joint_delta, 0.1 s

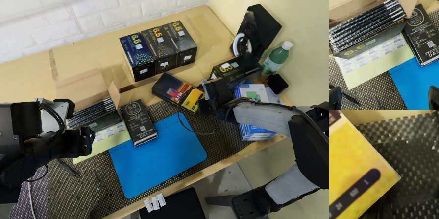R joints 8 102 50 -4 7 10, 407 -263 14, 57 -4 -82, -7 -100 0, 0. L joints -16 81 82 -59 4 1, 332 193 230, 49 -21 -85, -33 -94 4, 86. Camera 107 16 701, 42 -14 -90, -32 -95 0

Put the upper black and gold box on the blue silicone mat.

R520530550493490483500 L429564488629500493495
